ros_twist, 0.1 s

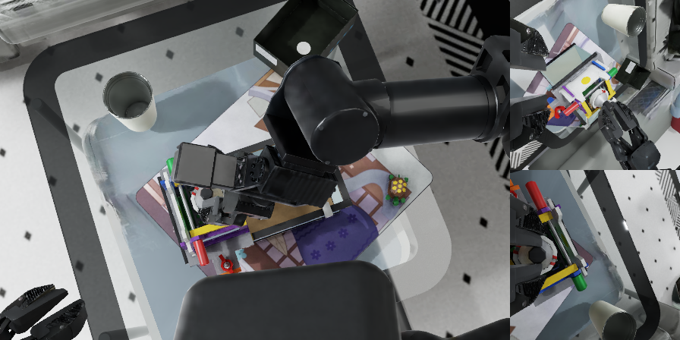R 311 26 227, 23 42 -88, 89 -46 1, 20. L 225 261 265, 35 -77 -53, -62 -61 49, 29. Camera 130 16 1174, 20 -7 -98, -33 -94 0

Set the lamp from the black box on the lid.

right_twist: {linear: {x: -0.004, y: 0.004, z: 0.000}, angular: {x: 0.01, y: 0.00, z: -0.59}}
right_gripper: {position: 0.000}
left_twist: {linear: {x: 0.000, y: 0.000, z: 0.000}, angular: {x: 0.00, y: 0.00, z: 0.00}}
left_gripper: {position: 0.029}
